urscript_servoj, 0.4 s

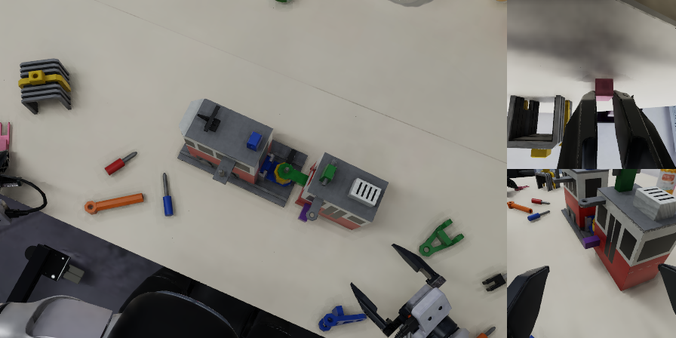R joints -5 -81 38 8 71 -40 57, 234 -185 114, 41 89 -19, 91 -41 2, 82. L joints 38 73 10 13 92 -7 3, 171 466 17, 62 33 -71, -47 88 0, 12. Camera 105 -42 946, 23 10 -97, 40 -92 0
servoj([-0.0791, -1.4113, 0.6669, 0.1381, 1.2470, -0.7003, 0.9993]) # right
rq_move(3) # right
servoj([0.6715, 1.2699, 0.1694, 0.2284, 1.5993, -0.1171, 0.0572]) # left
rq_move(218) # left

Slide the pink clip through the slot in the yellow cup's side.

rq_move(1) # right
servoj([0.8355, 1.3074, 0.3182, 0.1484, 1.5247, -0.1266, 0.0747]) # left
rq_move(255) # left
